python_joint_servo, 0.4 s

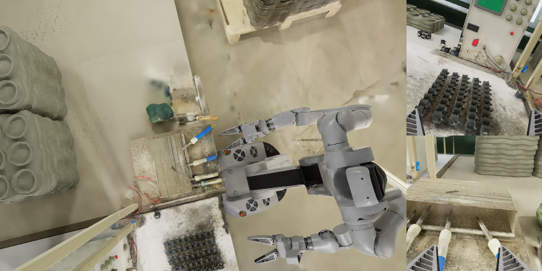R joints -133 2 22 -162 12 -33 17, 376 -281 142, 91 9 -40, 10 -100 0, 66. L joints 141 -18 -8 -168 -16 30 -12, 364 253 184, 95 -1 -33, 10 -94 32, 119. Camera 523 -195 1444, -4 -11 -99, -97 23 2
right.servo_j([-2.316, 0.032, 0.388, -2.826, 0.213, -0.582, 0.290])
right.gripper.move(0.066)
left.servo_j([2.453, -0.307, -0.147, -2.927, -0.285, 0.521, -0.213])
left.gripper.move(0.119)

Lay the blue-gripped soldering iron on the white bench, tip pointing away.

right.servo_j([-2.069, -0.186, 0.619, -2.585, 0.335, -0.704, 0.529])
right.gripper.move(0.056)
